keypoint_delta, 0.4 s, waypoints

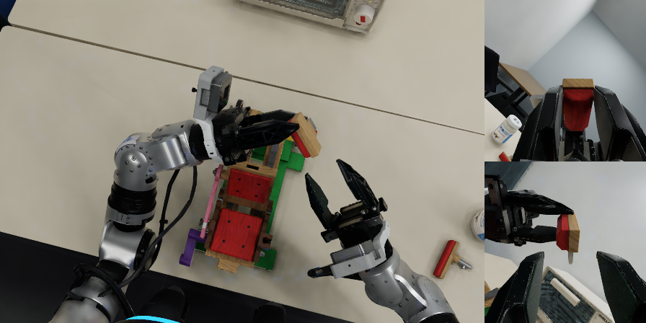R 103 551 132, -53 -43 73, 79 -56 25, 40. L 59 521 187, 91 -42 5, -30 -71 -64, 24. Camera 808, 0 97 26, 100 0 0

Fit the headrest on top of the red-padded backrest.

R480485528504497502497502499 L500500500507517515493483485
